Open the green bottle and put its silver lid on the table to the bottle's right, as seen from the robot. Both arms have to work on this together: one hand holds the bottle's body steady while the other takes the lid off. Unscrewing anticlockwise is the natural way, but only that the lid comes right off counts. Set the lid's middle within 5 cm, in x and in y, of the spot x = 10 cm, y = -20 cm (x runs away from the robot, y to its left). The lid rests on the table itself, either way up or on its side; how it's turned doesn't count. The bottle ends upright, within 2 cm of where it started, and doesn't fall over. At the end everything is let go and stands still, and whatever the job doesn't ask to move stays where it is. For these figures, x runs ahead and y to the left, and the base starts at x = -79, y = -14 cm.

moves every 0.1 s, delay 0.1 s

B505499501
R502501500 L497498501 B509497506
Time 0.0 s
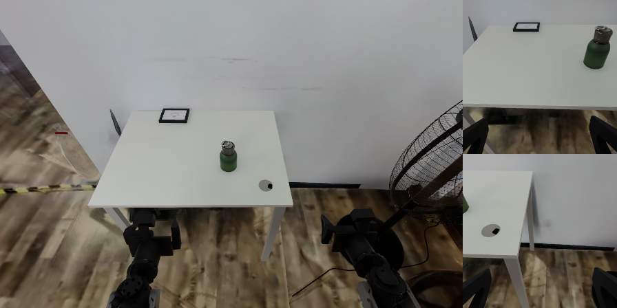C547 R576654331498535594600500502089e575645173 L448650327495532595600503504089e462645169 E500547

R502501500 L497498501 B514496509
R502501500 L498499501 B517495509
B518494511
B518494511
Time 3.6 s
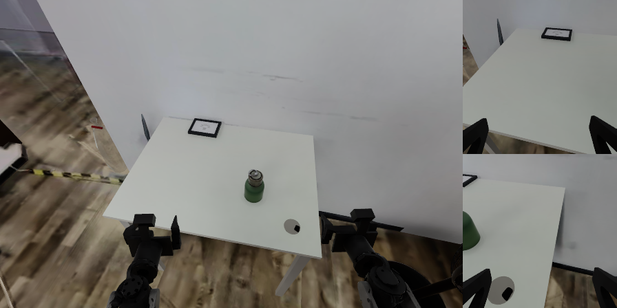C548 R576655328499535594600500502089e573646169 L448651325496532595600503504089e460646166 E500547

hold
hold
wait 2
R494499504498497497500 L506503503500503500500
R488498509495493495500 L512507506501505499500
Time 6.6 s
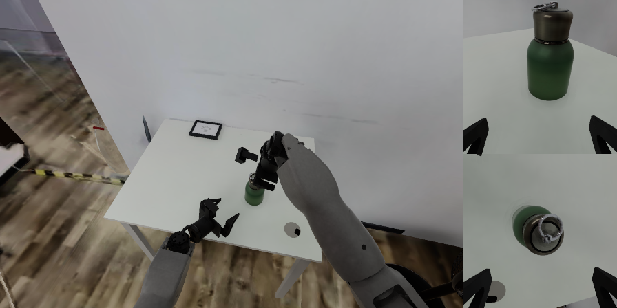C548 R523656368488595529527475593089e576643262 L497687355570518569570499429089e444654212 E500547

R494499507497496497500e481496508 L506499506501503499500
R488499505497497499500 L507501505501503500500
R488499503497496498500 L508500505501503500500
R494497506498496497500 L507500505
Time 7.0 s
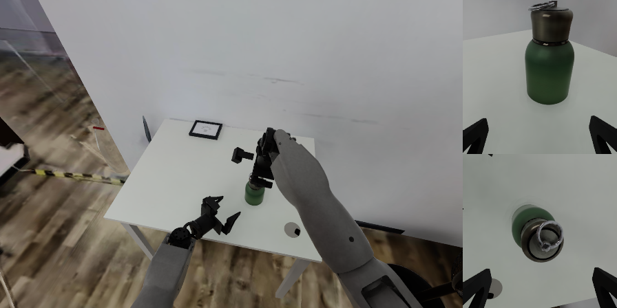C548 R520658369491597524521478595089e571642265 L498688357573517566567500426089e444654216 E500547

R496498507499497497500e490495508 L506500505501502499500
R497498505e490497504 L506499503
R494498501 L504499502
R498499500 L502497501
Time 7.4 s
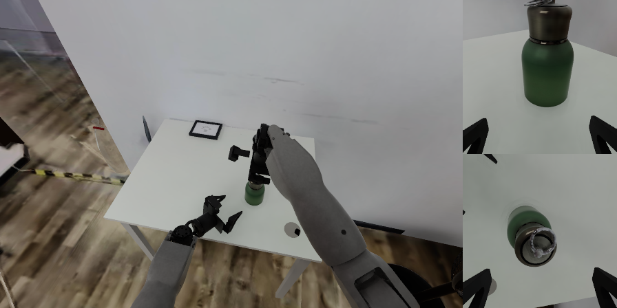C548 R519657371493597524518477596089e569641267 L500689359574516565566500425089e445654218 E500547

L502497501
L502497500
L502497500
L501498500
L501498500
L501498500
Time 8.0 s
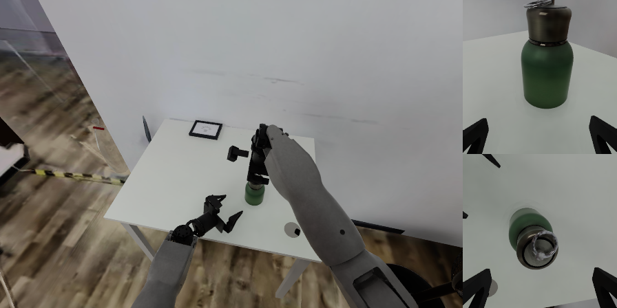C548 R519657371493597524518478596089e568641267 L500688359574516565566500425089e445654219 E500547

L500498501
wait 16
R502503502497499499500 L508501503
R504507505494500499500 L516502506
R504512506491501498492 L528503511500501500500
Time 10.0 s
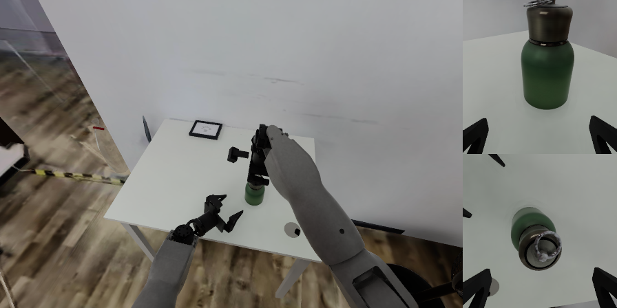C548 R520659371494598520517481597089e569640268 L501689359574516565566499425089e446654220 E500547

R502515505490500497492 L533502517
R501516504490500497491 L530501521
R511512507492502496500 L524499520
R516507510495503496500 L519499516
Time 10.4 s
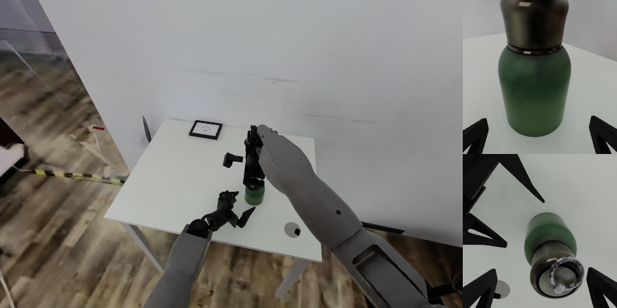C548 R518668370497600503516498599076e574634277 L514691366575516564565499424089e453653228 E500547

R509504507497501498500 L515500513
R503505503 L512500510
R498506500 L510500508
R497507499499500499500 L508499507
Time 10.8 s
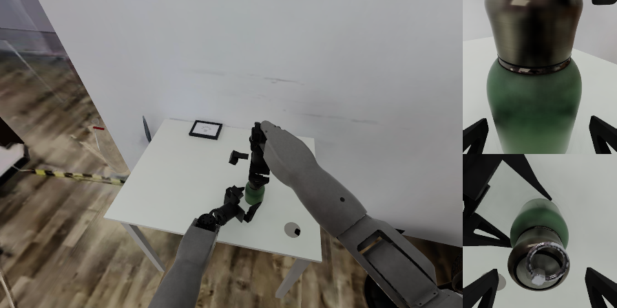C548 R521670373499600501517499598076e577630281 L519692371575516564565499424089e457652233 E500547

R499506499 L507500506
R499504500 L506500505
R499503501 L506499505
R499503501 L506499505
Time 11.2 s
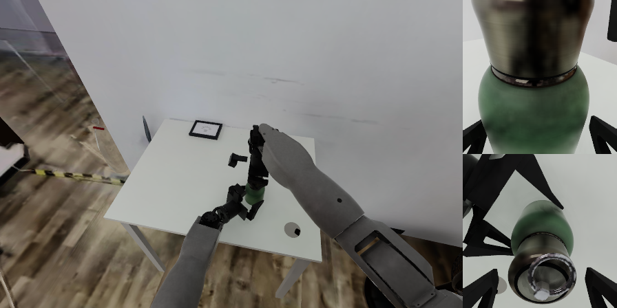C548 R521672373500600500518500598076e576631281 L521693373575516564565499424089e459652236 E500547

R499503500 L506499505
R499501499500500500460 L503499503500501501460
R499500500500500500460 L501498501500501501460
R499499500500500500460 L499499501500500501460
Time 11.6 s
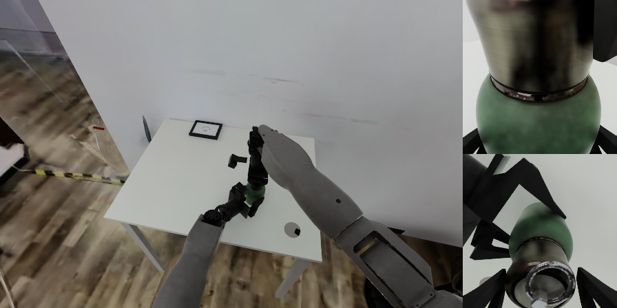C548 R521673372500600499517500598057e576631281 L523693374575516564565499424076e460651237 E500547

R499499500500500500460 L499499500501500500460
R500499500500500500460 L500499500501500500460
R500499501500500500460
hold
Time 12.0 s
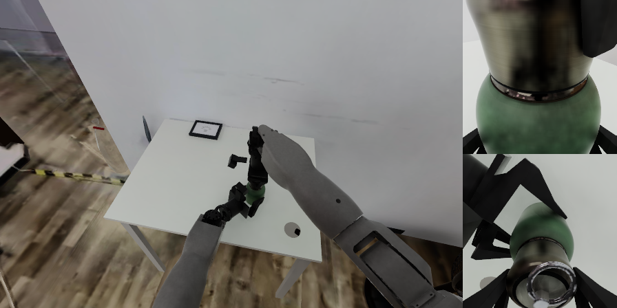C548 R521673372500600499517501598053e576631281 L522693374575516564565499424076e460651238 E500547

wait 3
R500499500500492500490
R500499500500484500490
R501498500500472500490
R500499499500464500490
R500498499500462500490e523485511
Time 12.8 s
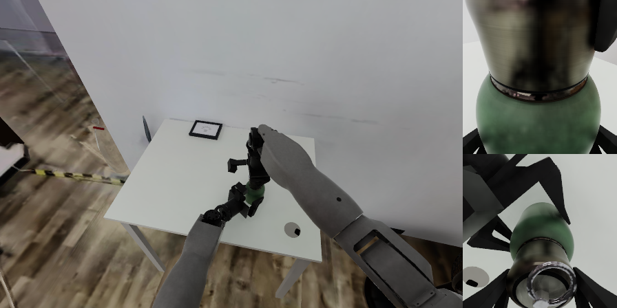C548 R521673373500600500487500599053e577630282 L522693374575515565566500425076e460651238 E500547

R501497499500462500490e527482514
R502498499499462500490
R504497500500463499490
R502497501500462500490 L499498501
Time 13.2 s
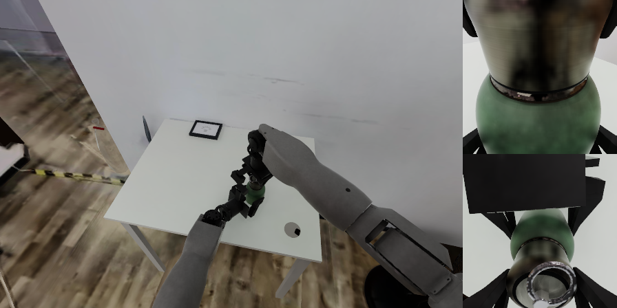C548 R521673372501600500430501572053e586624287 L523693374575515564565500424076e460651238 E500547

R501497501500462500490e521480513 L499498501
R500497500500469501490e521478514
R501497500500475501490
R503494500500487499490
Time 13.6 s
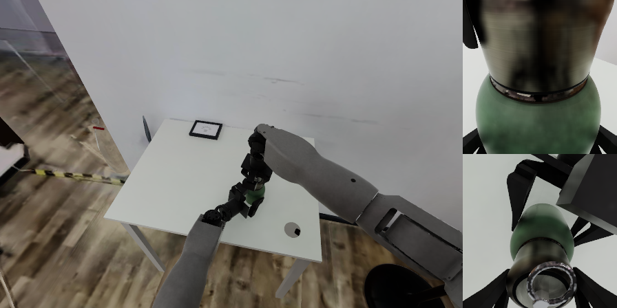C548 R521673373500600500405500532053e591619291 L522693374575515564565500424076e460651238 E500547

R503490500500497499490
R502488500e511485508
R500487500e513482510
R500483502
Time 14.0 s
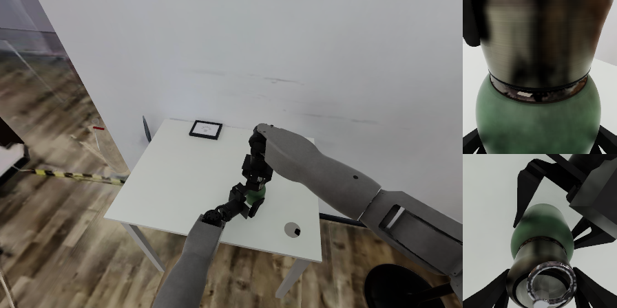C548 R521672372501600499404501529053e593616292 L523693373576515563564500423076e460651238 E500547

R502482503
R502486501
R501487500e511483508
R501489500e512481510
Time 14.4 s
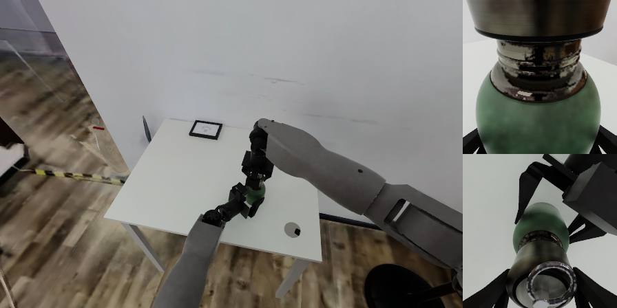C548 R520668371501600498404501529053e595613294 L523693374575515564565500424076e460651238 E500547

R505488506
R504491506
R502497501
R501497500
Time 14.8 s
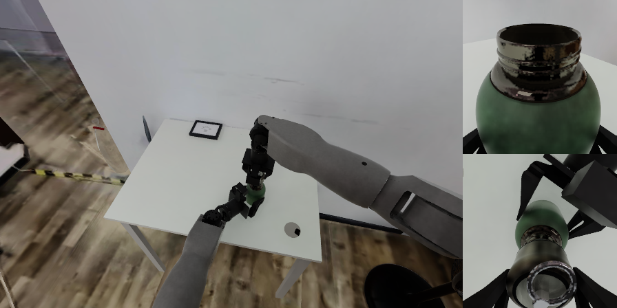C548 R521666372501600499404501529053e598609297 L523693374575515564565500424076e460651238 E500547

R501498500
R500498500
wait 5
R511496504501502500490 L500499500500500500515
R522493508501503500490 L500499500500500500515
R533494513500505499490 L500499500500500500514
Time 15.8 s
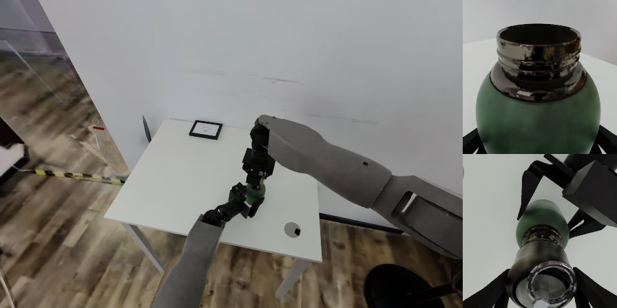C548 R522665373501600500405501530053e599608297 L523693374575515564565500424081e460651238 E500547

R538498515500507499490e521483502
R535499514500506500490e520482502
R536500516501506500490 L497499497
R535505516501507500490 L494497494
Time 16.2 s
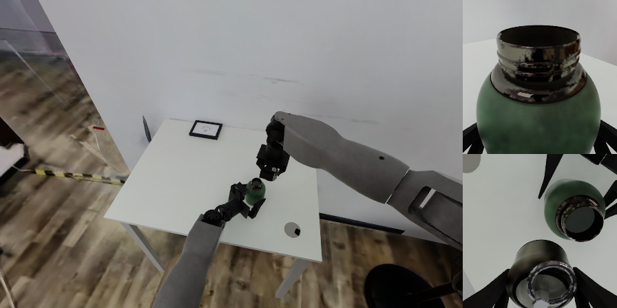C548 R537665379501600500408501539053e606604296 L523692374575515564565500424089e460652237 E500547

R532510513500506500490 L492497493
R529516511500505500490 L485499488
R527521511500506500490 L478499484
R526523508499506499490 L475497483
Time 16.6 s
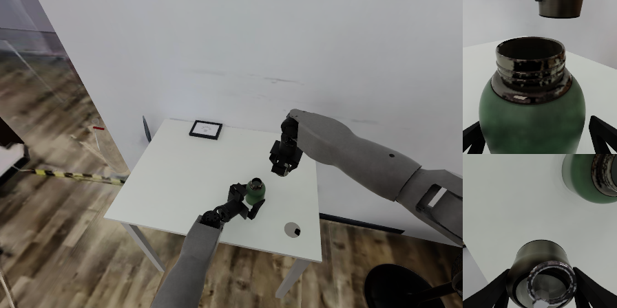C548 R548671385500600501411500547053e608604296 L520690370576514564564501423089e457652233 E500547

R521528506499505499490e498502499 L474494481
R517531506500505500490 L474489479
R516530505500505499490 L474487479
R509528503 L474485480
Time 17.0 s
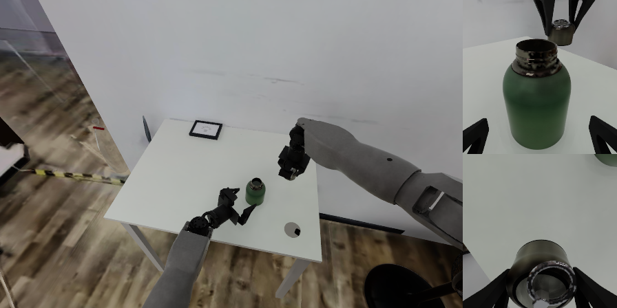C548 R558682388501600501416501554053e608605295 L510685363575514564565500424089e451654224 E500547

R503526501 L478484482
R501524500 L482484485
R500517499 L487490489
R499514499 L490491491
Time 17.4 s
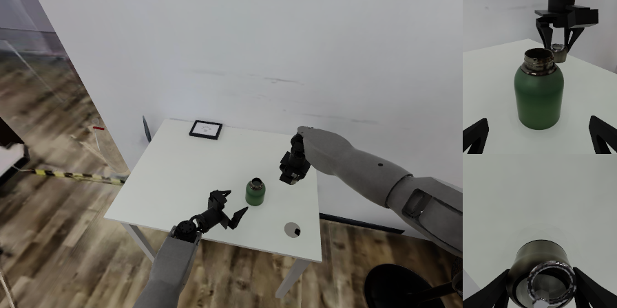C548 R559691389501600501416501555053e604608295 L503679357575515564565501424089e445654217 E500547

R499512500 L492492492
R499511500 L493491493
R498508500 L493493495
R498508499 L494494496
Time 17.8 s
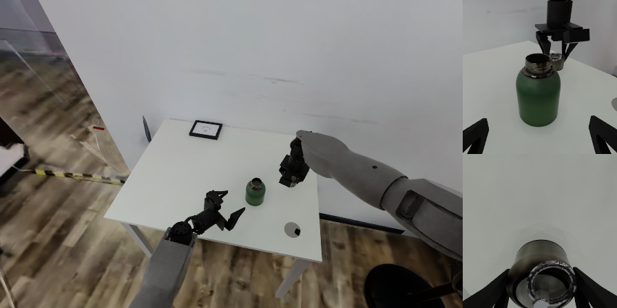C548 R559695389501600501416500555053e602609295 L501676355575515564565500424089e443654214 E500547

R498507499 L495496497
R499507499 L497498497
R498507499 L498500498
R499507498 L499500499
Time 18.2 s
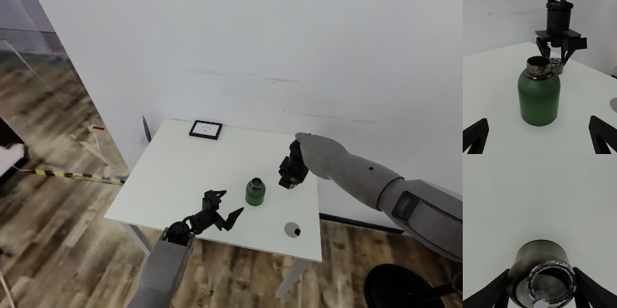C548 R559698389501600501416501555053e601609295 L500675355575515564565501424089e442653213 E500547

R498504498
R498502499 L498500499
hold
R498500499
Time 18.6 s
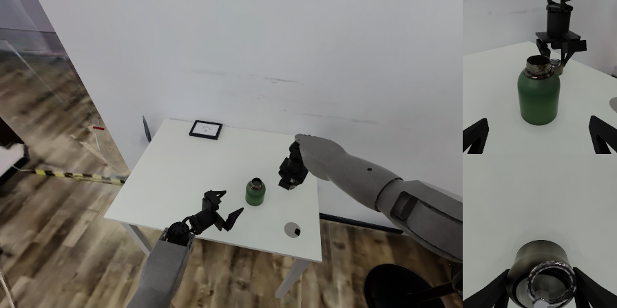C548 R560699389501600501416501555053e600610295 L500675354575515564565500424089e442653213 E500547

hold
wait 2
R499500499500500501524
R499500499500500501524
R499500499500500500521
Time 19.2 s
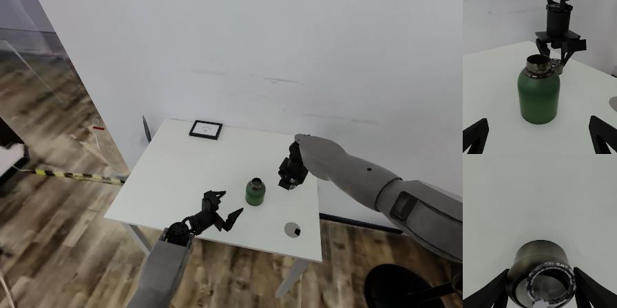C548 R559699389501600501416500554072e600610295 L500675354575515564565500424089e442653213 E500547

hold
R500498501
R501498501
R501498501
R500486501
R501474500
